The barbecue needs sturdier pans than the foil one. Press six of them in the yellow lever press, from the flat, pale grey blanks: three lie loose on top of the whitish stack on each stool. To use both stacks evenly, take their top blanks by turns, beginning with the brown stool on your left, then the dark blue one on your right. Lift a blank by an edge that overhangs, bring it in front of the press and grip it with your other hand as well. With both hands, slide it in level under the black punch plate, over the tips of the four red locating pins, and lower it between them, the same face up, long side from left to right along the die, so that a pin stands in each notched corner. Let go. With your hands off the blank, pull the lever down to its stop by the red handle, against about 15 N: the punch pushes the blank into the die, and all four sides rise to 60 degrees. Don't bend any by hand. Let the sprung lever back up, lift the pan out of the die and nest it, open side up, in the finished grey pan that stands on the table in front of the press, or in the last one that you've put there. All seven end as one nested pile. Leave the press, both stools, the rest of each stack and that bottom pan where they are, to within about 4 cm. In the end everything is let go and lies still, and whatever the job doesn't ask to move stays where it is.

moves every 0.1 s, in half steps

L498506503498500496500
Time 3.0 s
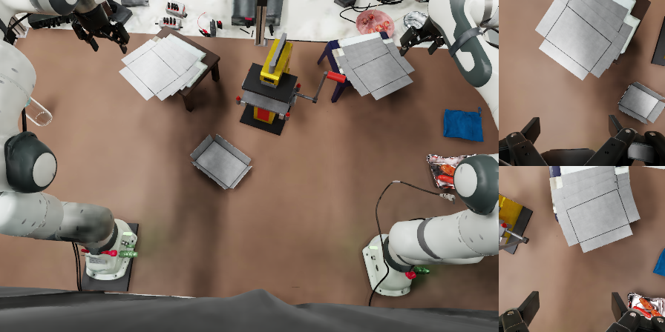C570 R633708419495600501599505512088e638656300 L397711422504600494599495487088e376654308

L494512506495502492500
L487530518490504482500
L482546526485508470500
L468568541480510455493
L461582553475512445493
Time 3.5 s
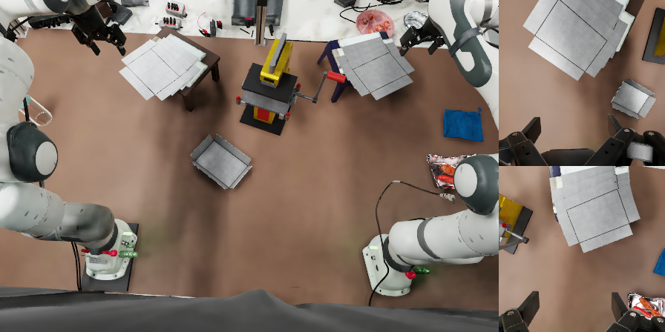C570 R633708419495600501599505512088e638656300 L393719425518597487597480486084e374656315

L453596563473514432475
L448604571473514425481
L446608575476512420473
L442608577478510417483
L443602575485508416492
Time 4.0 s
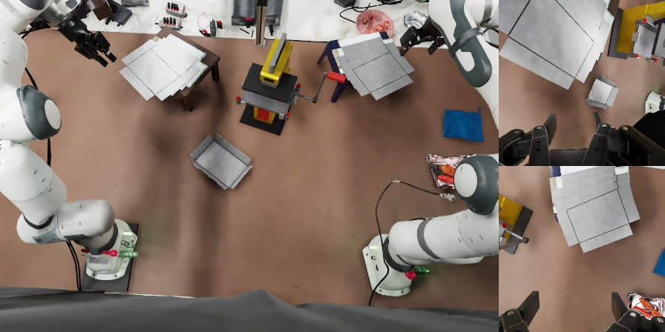C570 R633708419495600501599505512088e638656300 L382740434559575471576436489051e364668339

L442596573491506415500
L445582565495506422500
L449568558500504430500
L457550551503504441500
L464536544504504451500
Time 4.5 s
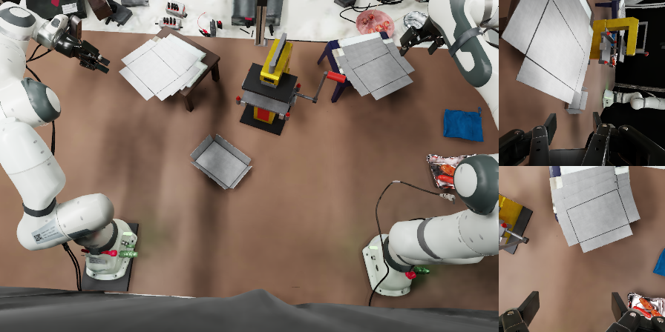C570 R633708419495600501599505512088e638656300 L372758443586541469541409494051e348693359

L475518534506504464500
L483506525507504474500
L490494517507506485500
L494486510506506490500
L499482506504504493500
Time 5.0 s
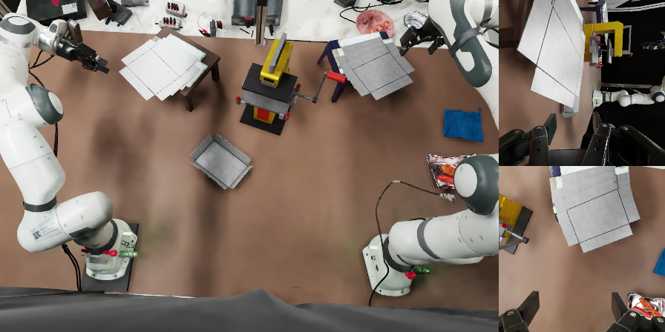C570 R633708419495600501599505512088e638656300 L369762447590531469530405492051e342707363

L500482504503504495500
L499484502503502495500
L497486501
L498490499
L498494499
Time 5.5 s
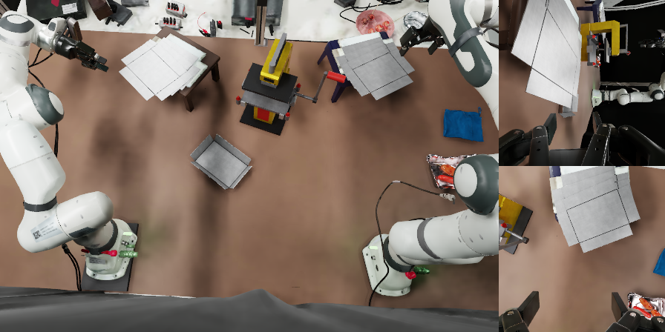C570 R633708419495600501599505512088e638656300 L369761447590530469528405491051e342708364

hold
hold
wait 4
L505508496498502499500
L509516493498504496500
L520540482496506488500
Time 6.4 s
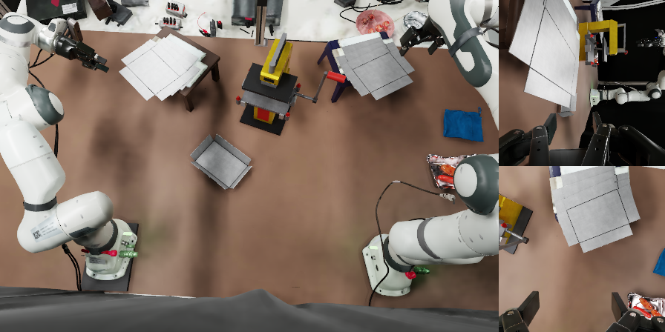C570 R633708419495600501599505512088e638656300 L370761446590528468526404491051e341709364

L530562474492510481500
L540582465490514478500
L547592461488514474500
L543584467491512476500
L536570475492512479500
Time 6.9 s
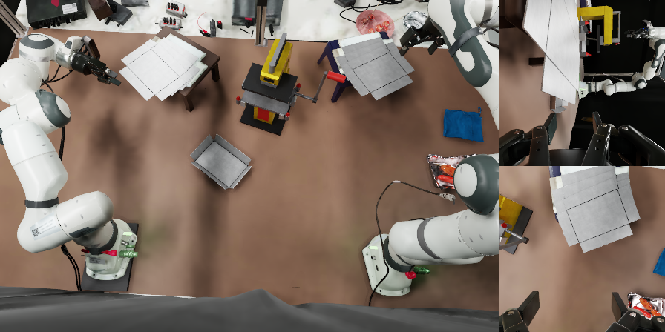C570 R633708419495600501599505512088e638656300 L377775440591512460511401496051e341720367

L531544495496504484500
L528524515497498486500
L527510528496492491500
L528502535495490492500
L525500536496490495500
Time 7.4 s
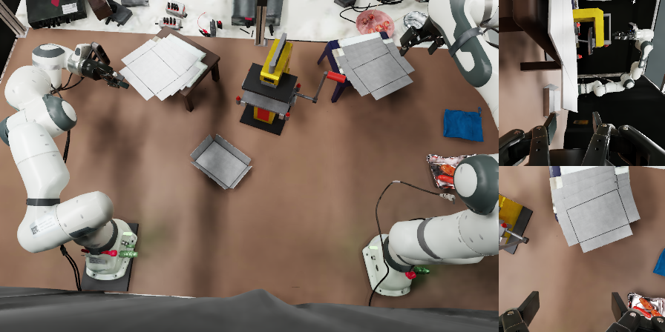C570 R633708419495600501599505512088e638656300 L382779442592501461500400498051e341728368

L523504535495490497500
L516508528495492501486
L511510521495492504486
L509510517495494504476
L508508514494494506486
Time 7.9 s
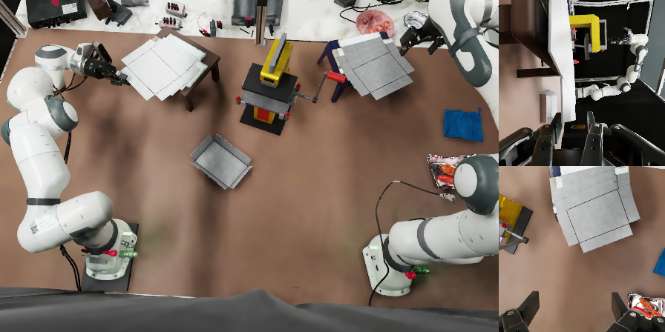C570 R633708419495600501599505512088e638656300 L384779444593498463498400498033e342730368

L508508514494496506477
L509508512494496506485
L508506510495496504481
L509504505498498503487
L506502501499500502488
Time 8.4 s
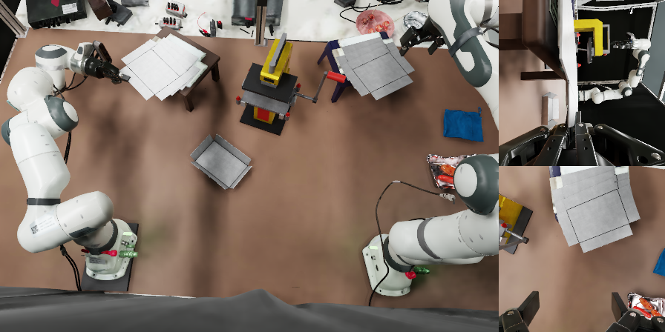C570 R633708419495600501599505512088e638656300 L384780446594500465500400500006e342730368

L507500497500500500494
L507498497500500500494
L505498496
L504498498
L502496497
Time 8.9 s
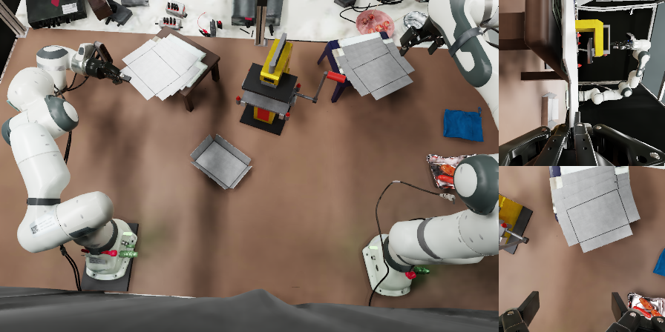C570 R633708419495600501599505512088e638656300 L385780446594500465500400501003e342730368

L501496498
L499496497
L499496497
L498496496
L497498498
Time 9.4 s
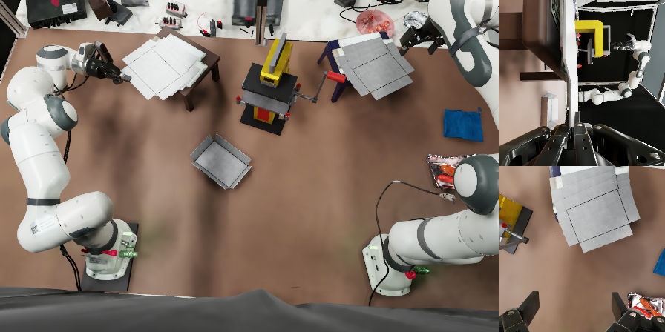C570 R633708419495600501599505512088e638656300 L386780446594500466500400501003e342728368

L497498498
L497500498
L497502498
L497502498
hold
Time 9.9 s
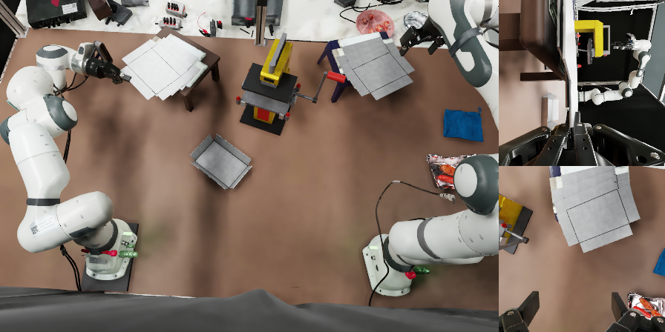C570 R633708419495600501599505512088e638656300 L385779446594500466500400500003e342728368

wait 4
R493502496498500503500 L498490496
R486504492498500508500 L496482495499502497497
R467510480493500519500 L496464488501502494497
R450516470489502531500 L498446480502500492497
R428524452484502546500 L512446461502496492497
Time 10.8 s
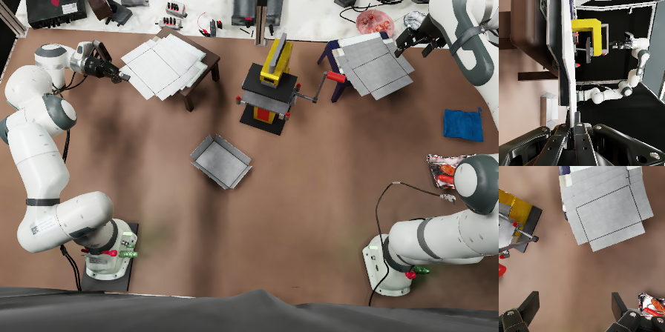C570 R627710417486599498598514511088e638656300 L385777445594500465499400499003e342725368

R415528439480502556500 L525450443502492492497
R395536423479504567495 L549462415500486493497
R424524436484504549495 L550474425498484496497
R414526422484506553495 L570480400497480498497
R395530411485512559488 L591484373497476498497
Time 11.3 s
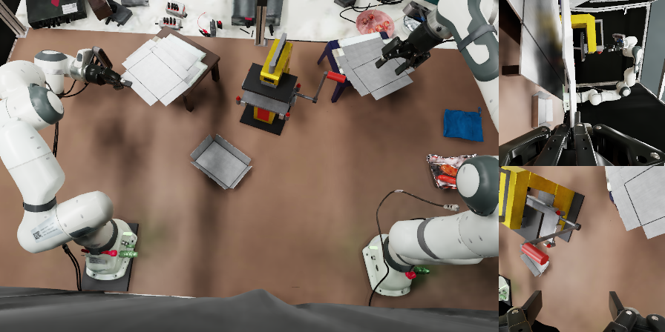C570 R609717408452587487587548503082e638656297 L391773434595498470497400496003e343704362

R371538397483518567488 L609484351497470498497
R362548391488524563478 L627484320494468499497
R361554390493532559488 L644494288488466497497
R357558388498536550482 L668510260481466496497
R355560384500538542491 L691526237475468494497
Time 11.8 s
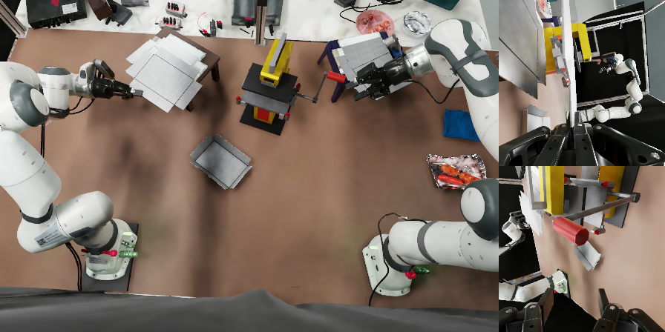C570 R582725393420559489560578485055e636654284 L407766418599500489498401485003e352678348

R359562382506538536492 L710538232471468494497
R363564382510538530500 L720542236470470496497
R371566385513536524500 L720538263473472498497
R376566388518534520500 L708524306482472503497
R380566393520530517500 L698506369491474507497
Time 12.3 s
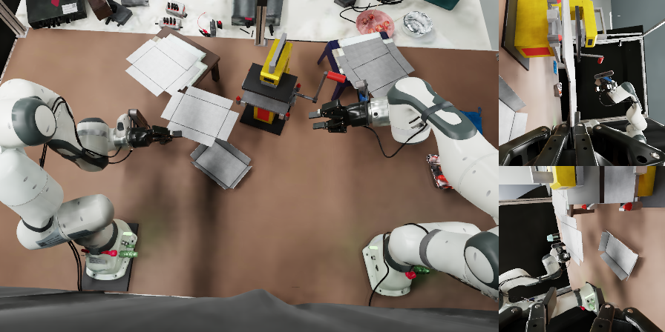C570 R554736376410542506540589478051e634654266 L442772381600494507494400497003e365664334

R383566397524526514500 L695492417498478508497
R394560408524520510500 L694486442501480505497
R404556419525516508500 L696486454502484504497
R424544440522512506500 L688486464503486502497
R436536455519510504500 L681486471502486501497
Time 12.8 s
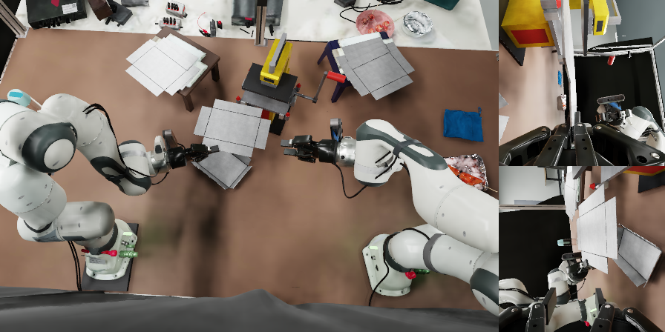C570 R532748357408532522529595486051e633656258 L477773368597498524499400497003e383660326

R455528473513508501500 L661486485501488498497
R467522485511506502500 L649486494499490495497
R481514496507504500500 L618488501497494493497
R489508503 L596492507497494493497
R494504506 L569492509497498493497
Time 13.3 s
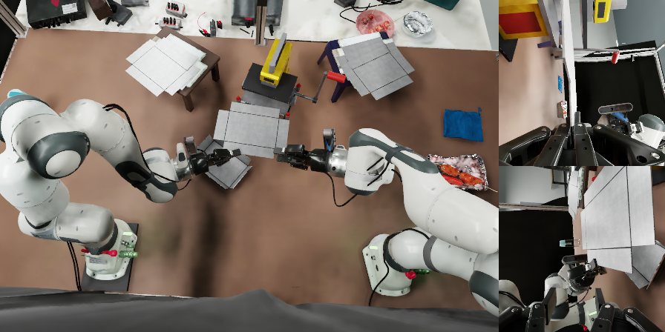C570 R526751353408529526528596491051e631656259 L497772364595499531501400495003e390661327

R494502506 L554490507497500493497
R494500506 L545488506497502493497
R494500506 L542486504497502493497
R492500505 L540484503497502493497
R493500503 L540482503497502493497
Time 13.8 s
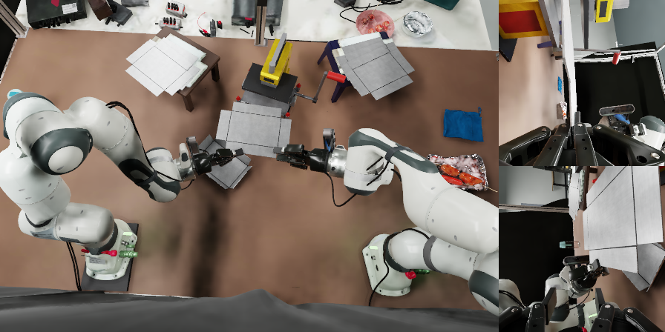C570 R526751353408529527528596492051e631656259 L499773365595498531500400495003e391663329

R495500501 L536484503
L526490499
L514496499
hold
hold
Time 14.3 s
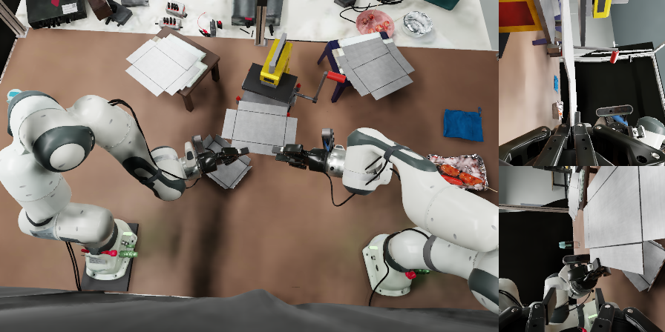C570 R525752353408529527528596492051e631656260 L504771365595497531498400496003e392664331

L496500500
L496498500
L496498500
L496498500
L496498500
L496498500
L496498500
L496498500
L496498500
L496498500
L496498500
L496498500
L496498500
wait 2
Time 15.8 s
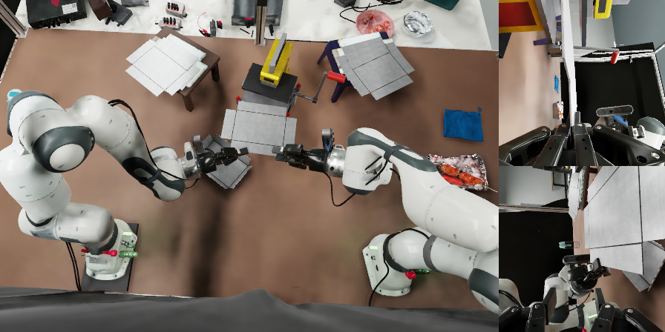C570 R525752353408529527528596492051e631656260 L503771365595497531498400497003e392664331

hold
hold
hold
hold
R500508500501502503500
R497516501502502508500
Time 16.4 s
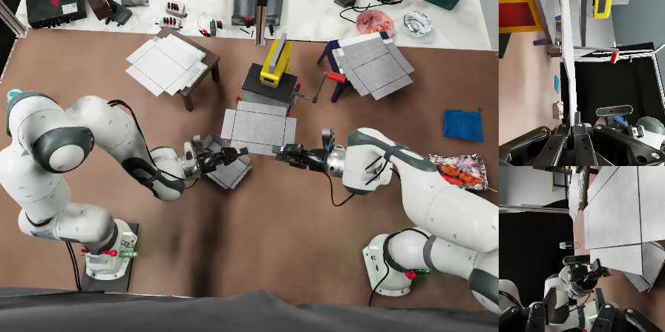C570 R525751354408529528527596492051e630656261 L503771365595497531498400497003e392663330

R489542498506504518500
R481566496508504526500
R478592498508504533500
R479606508511506537500
R479598520509508536500
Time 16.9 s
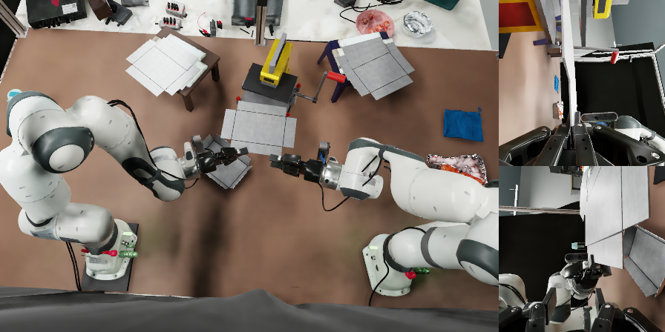C570 R522762350406512531512599498051e626655277 L503771365595497531498400497003e392663330

R479586527506510532500
R480562541503512523500 Le490504513
R479536555501514517500 Le487504513
R478514564502514513500
R479500562501512510500
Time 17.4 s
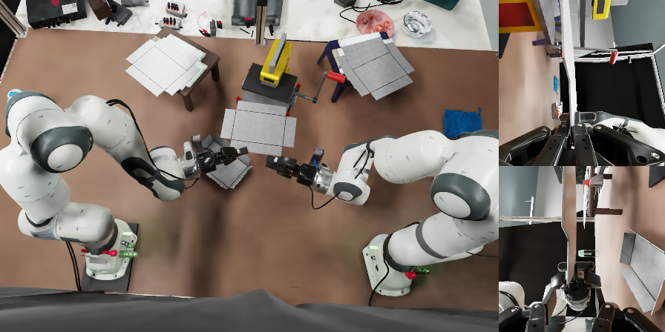C570 R519772356407503537503600499051e621660305 L503770365595497531497400497003e391663331

R483494555502510508500 L503506499
R489494549501508505500 L504506498
R494498536501506505486 L504506498
R496500526501504503486 L503504499
R499502518501504503477 L504502500e488506516
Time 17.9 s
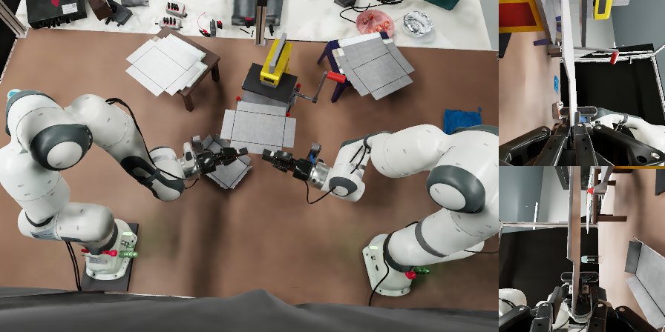C570 R517771361408501540501600500039e621661309 L503771365595497531498400497003e390664332

R501502514499504502486 L503500502e486506515
R501502514499504502477 L505498503
R500502512499502502485e511508525 L504500505
R498502511499502502484e511508525 L503500502
R498504508499500502492
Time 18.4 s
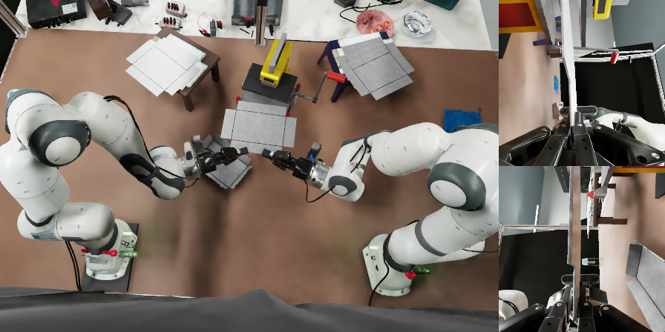C570 R517771363409500541500600500009e621662310 L503771365595497531498400497003e389665334

R497504505500500500488
R494502499500498500494 Le489502507
R494498494 Le489502507
R497498493
R498498503 L502498508
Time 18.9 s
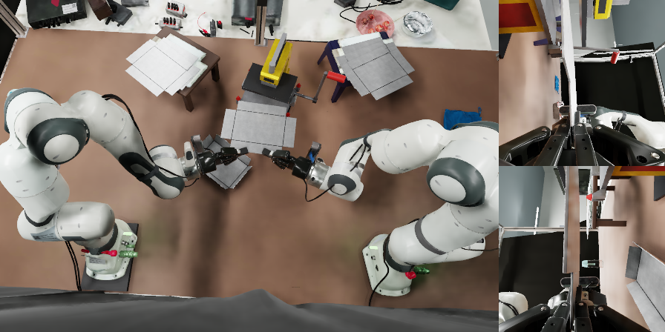C570 R517772364409500542500600500003e622662313 L503771366595497531498400497003e387665335

R499498513500500500500 L505498519500502500497
R504498544500504500497 L508496552500506500497
R506498571500508500497 L512498582500510500497
R509498601500512500497 L516498613498514499497
R512500619500514500497 L518502632496516500497
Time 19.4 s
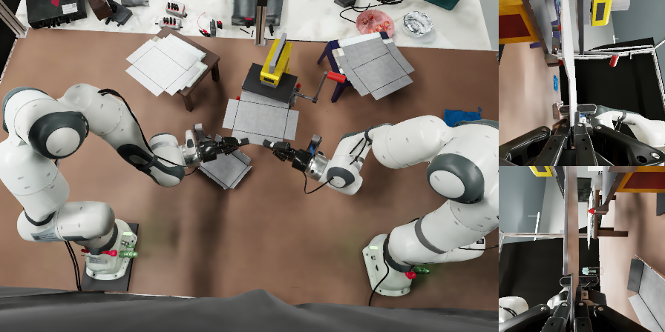C570 R518770374411500547500600501003e623663315 L504770377597497525498400494003e385667339

R514504628499516502497e519528558 L521506639496516500497
R514508628499516502497e518532562 L521510639494516499497
R515512619497514501497 L522514630493514500497
R513516610497514501497 L521516620493514500497
R513516599497512501497 L521518608493512500497
